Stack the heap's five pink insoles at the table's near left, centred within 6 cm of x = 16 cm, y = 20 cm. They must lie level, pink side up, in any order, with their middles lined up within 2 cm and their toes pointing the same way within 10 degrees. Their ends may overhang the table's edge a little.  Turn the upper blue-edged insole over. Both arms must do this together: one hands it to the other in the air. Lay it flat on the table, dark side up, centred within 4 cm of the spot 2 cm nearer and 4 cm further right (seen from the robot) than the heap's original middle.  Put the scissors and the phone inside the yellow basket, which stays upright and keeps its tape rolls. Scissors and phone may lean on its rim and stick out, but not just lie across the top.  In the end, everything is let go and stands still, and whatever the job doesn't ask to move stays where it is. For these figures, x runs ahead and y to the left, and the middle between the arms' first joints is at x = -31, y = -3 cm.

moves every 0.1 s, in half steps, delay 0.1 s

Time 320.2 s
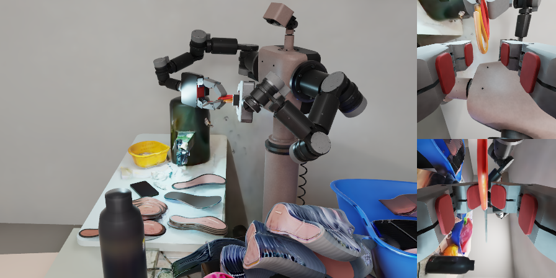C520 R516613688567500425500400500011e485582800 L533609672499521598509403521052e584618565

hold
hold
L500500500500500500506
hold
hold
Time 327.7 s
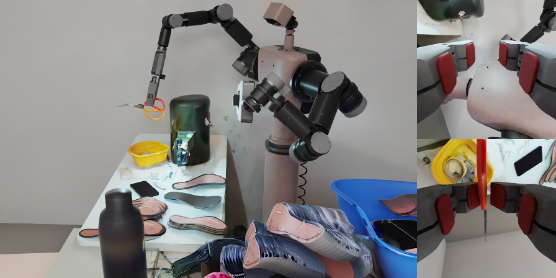C520 R427642768477594475501475403011e509538806 L533609672499521598509403521053e584618565

hold
hold
hold
L500500500500500500506
hold
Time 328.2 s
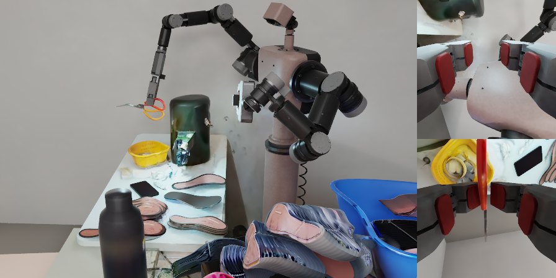C520 R427642768477594475501475403011e509538806 L533609672499521598509403521051e584618565

hold
L502500501500500500505
hold
hold
hold
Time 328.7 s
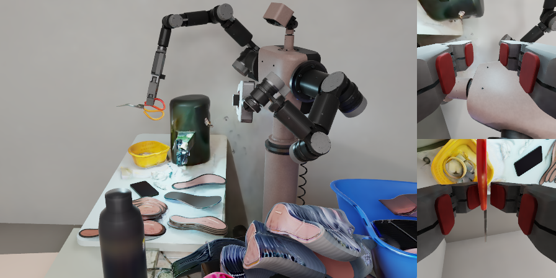C520 R427642768477594475501475403011e509538806 L533609672499521598509403521046e584618565

L500500500500500500506
hold
hold
hold
L500500500500500500508
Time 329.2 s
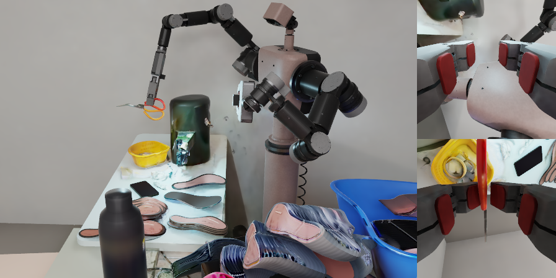C520 R427642768477594475501475403011e509538806 L533609672499521598509403521053e584618565

hold
hold
hold
L500500500500500500505
hold
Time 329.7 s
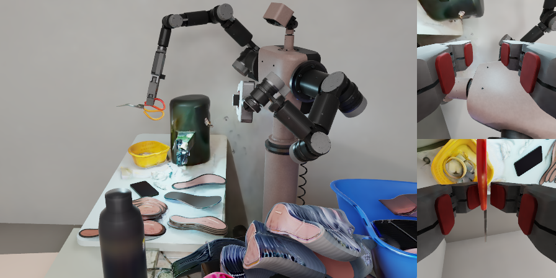C520 R427642768477594475501475403011e509538806 L533609672499521598509403521052e584618565

hold
hold
L500500500500500500506
hold
hold
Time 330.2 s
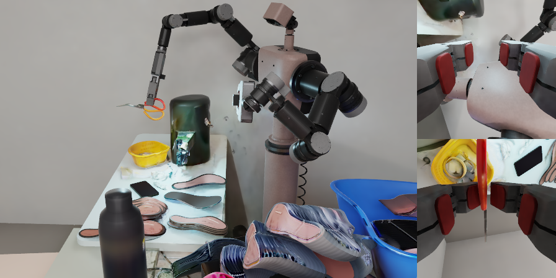C520 R427642768477594475501475403011e509538806 L533609672499521598509403521048e584618565

L500500500500500500505
L500500500500500500505
hold
hold
L500500500500500500506
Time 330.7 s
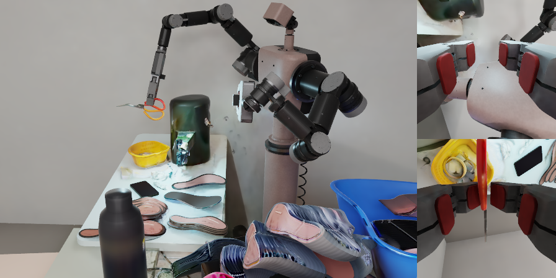C520 R427642768477594475501475403011e509538806 L533609672499521598509403521053e584618565

hold
hold
hold
L500500500500500500507
hold
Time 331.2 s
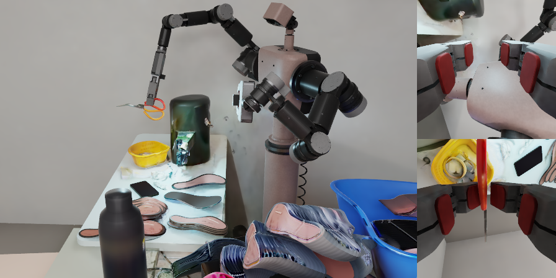C520 R427642768477594475501475403011e509538806 L533609672499521598509403521052e584618565

hold
hold
L500500500500500500506
hold
hold
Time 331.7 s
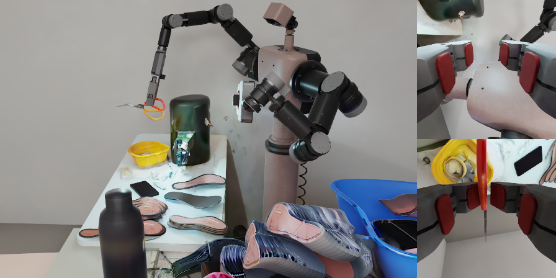C520 R427642768477594475501475403011e509538806 L533609672499521598509403521046e584618565

L500500500500500500505
L500500500500500500505
hold
hold
L500500500500500500506
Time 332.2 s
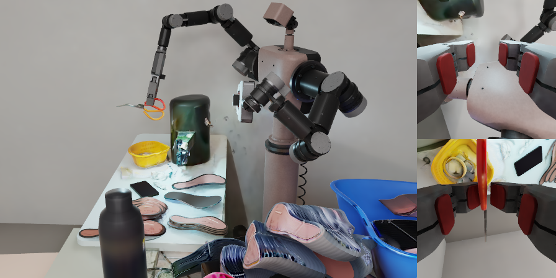C520 R427642768477594475501475403011e509538806 L533609672499521598509403521050e584618565

L500500500500500500505
hold
hold
L500500500500500500507
hold
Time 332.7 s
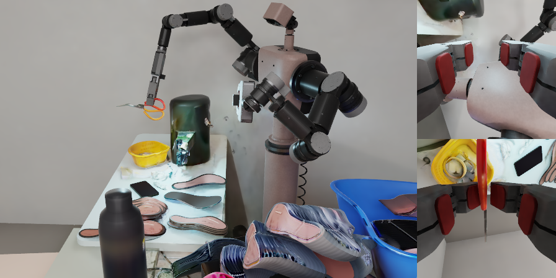C520 R427642768477594475501475403011e509538806 L533609672499521598509403521053e584618565

hold
hold
L500500500500500500506
hold
hold
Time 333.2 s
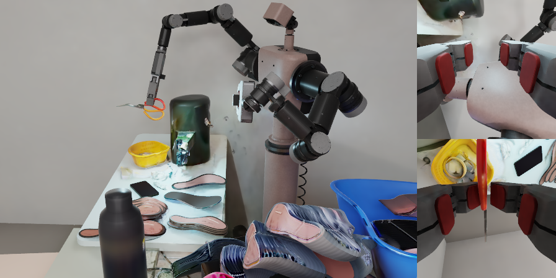C520 R427642768477594475501475403011e509538806 L533609672499521598509403521047e584618565

hold
L500500500500500500505
hold
hold
hold
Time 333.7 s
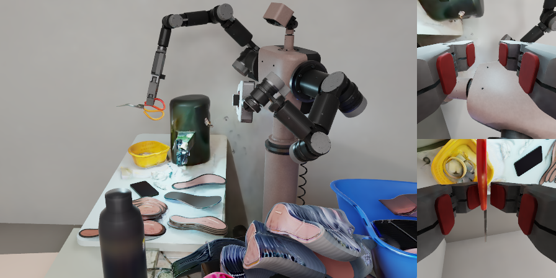C520 R427642768477594475501475403011e509538806 L533609672499521598509403521048e584618565

L500500500500500500506
hold
hold
L500500500500500500505
L500500500500500500505
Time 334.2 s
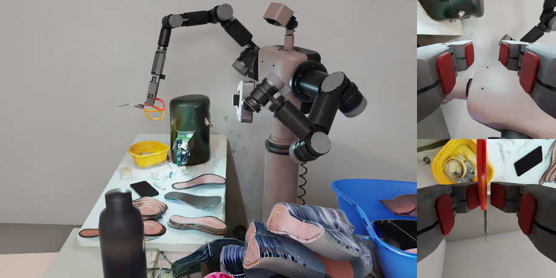C520 R427642768477594475501475403011e509538806 L533609672499521598509403521054e584618565

hold
hold
L500500500500500500506
hold
hold
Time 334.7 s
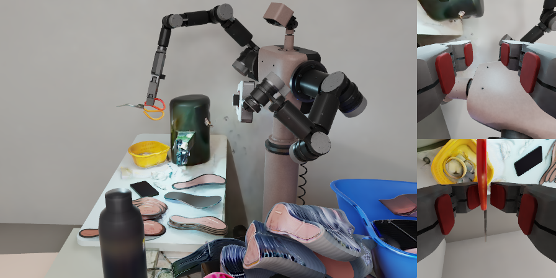C520 R427642768477594475501475403011e509538806 L533609672499521598509403521050e584618565

hold
L500500500500500500506
hold
hold
hold
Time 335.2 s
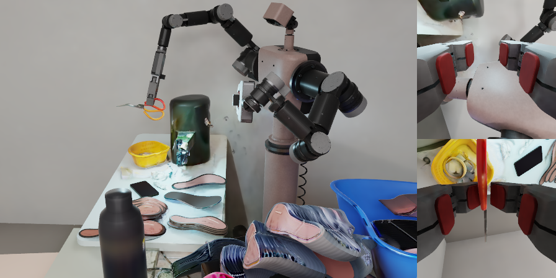C520 R427642768477594475501475403011e509538806 L533609672499521598509403521046e584618565

L500502500500500500506
hold
hold
hold
L500500500500500500508
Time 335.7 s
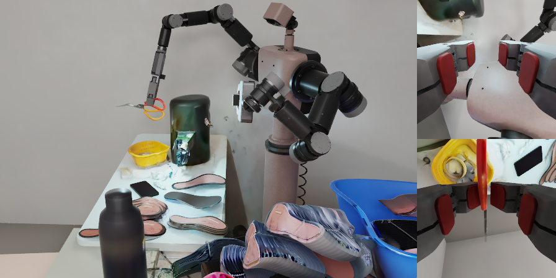C520 R427642768477594475501475403011e509538806 L533609672499521598509403521052e584618565

hold
hold
hold
L500500500500500500506
hold
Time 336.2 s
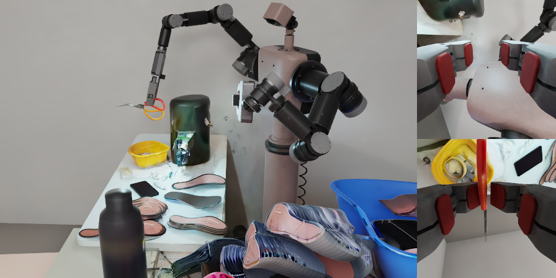C520 R427642768477594475501475403011e509538806 L533609672499521598509403521052e584618565

hold
R497518503493498502500
R493536506488494504500 L500500500500500500506
R490562509476488506500
R489584513468482507500
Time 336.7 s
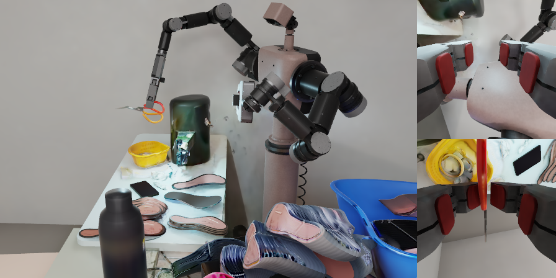C520 R425649768475590464508465407011e507543815 L533609672499521598509403521046e584618565

R488598515463482508500 L500500500500500500505
R487606519461484509500 L500500500500500500505
R486600516461484509500
R484600520463484508500
R491590514475490504500 L500500500500500500506
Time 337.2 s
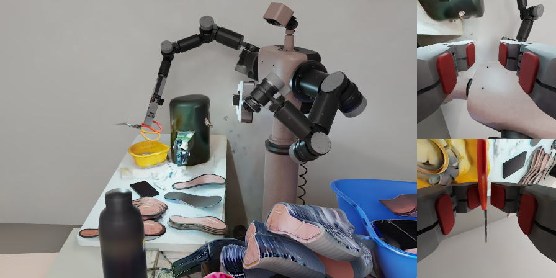C520 R421675771479569431531438428011e497570837 L533609672499521598509403521049e584618565

R497580509485498501500 L500500500500500500505
R497564501492498499500
R503568503
R504562501 L500500500500500500507
R500552500e493546478
